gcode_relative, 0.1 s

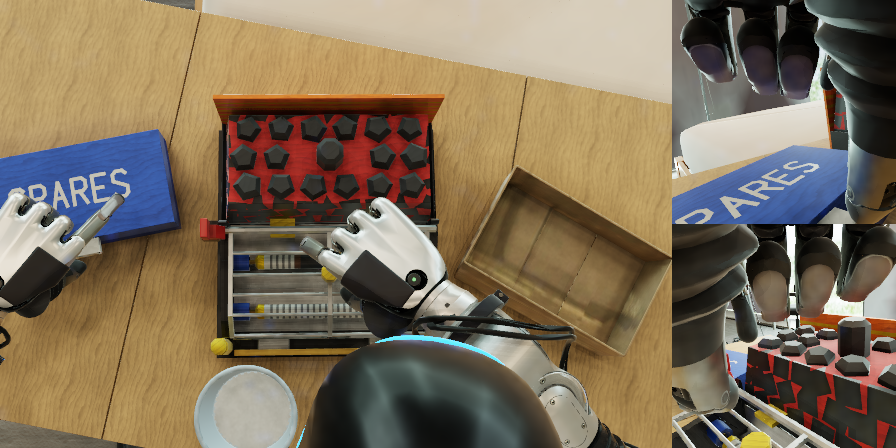R 223 18 170, 0 39 -92, -61 -73 -30, 36, tips -13 -82 137, -13 -130 139, 0 -89 87, 13 -92 84, 29 -94 79. L 223 250 112, 47 -26 -84, 75 -38 54, 68, tips -15 64 144, -17 151 143, 3 86 87, 16 91 87, 32 92 84. Camera 149 27 879, 16 0 -99, 18 -98 3

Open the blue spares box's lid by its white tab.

T1 G91 G1 X0.4 Y0.9 Z-5.1 A-0.4 B-0.3 C0.5 S33.5
T2 G91 G1 X0.0 Y0.0 Z0.0 A0.0 B0.0 C0.0 S66.8
